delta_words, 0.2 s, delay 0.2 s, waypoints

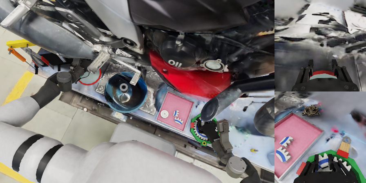R 328 857 124, -21 54 82, 97 0 25, 22. L -254 870 469, 30 59 75, 93 1 -38, 42. Camera 904, 0 95 30, 100 0 0

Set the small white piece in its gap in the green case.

R right 1 down 6 tipaway 0 close 22 L right 0 open 1
